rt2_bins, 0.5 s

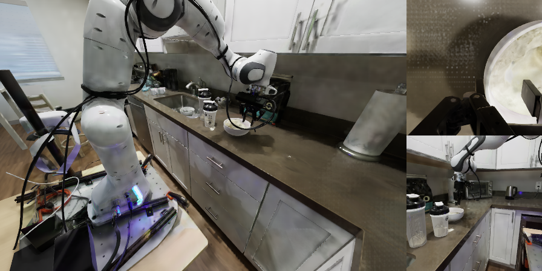R 629 -115 296, 5 12 -99, -17 98 11, 46. Camera -26 -493 628, 56 65 -51, 76 -65 1

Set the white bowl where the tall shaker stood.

0 130 127 113 128 128 128 157
